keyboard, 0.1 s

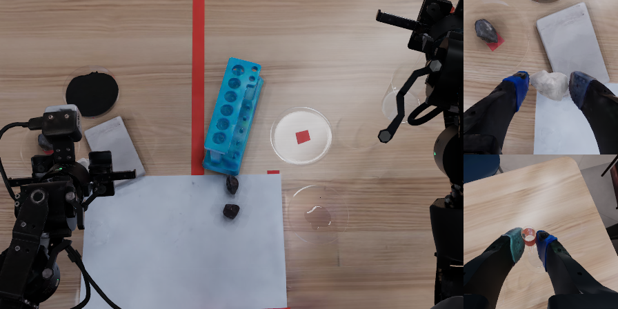R 258 642 378, 22 66 71, 96 0 -29, 11. L -212 840 251, -3 85 53, 100 -1 7, 37. Camera 899, 0 95 30, 100 0 0

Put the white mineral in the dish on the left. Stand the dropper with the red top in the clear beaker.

R> d5 f9 k1 e1 j1 x11 L> a9 w4 q2 x37
